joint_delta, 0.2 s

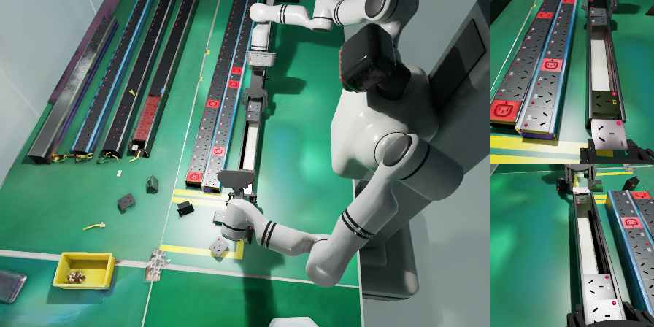R joints 28 90 -86 -43 -101 -90 71, 322 -262 70, 0 57 -82, 100 -1 0, 61. L joints -27 -102 103 69 105 75 257, 321 98 56, 2 -60 -80, -100 -5 2, 49. Camera 262 546 1014, 6 -51 -86, -99 -11 0

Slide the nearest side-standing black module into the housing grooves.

R500500500500500500500460 L485500508509509504495456
